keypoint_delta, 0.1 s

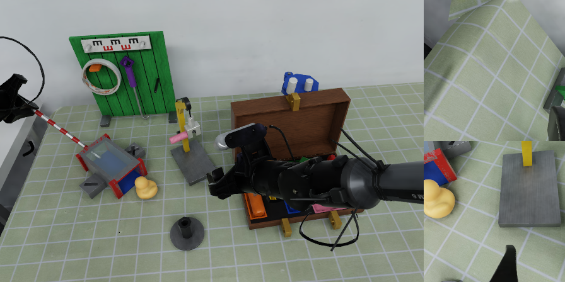R 3 501 357, -52 65 55, 82 21 53, 65. L -446 458 525, 20 75 63, 65 -58 48, 10. Camera 588, -4 75 66, 100 5 0

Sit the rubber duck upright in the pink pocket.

R471504508496509479498508493 L500477506472502505483488516
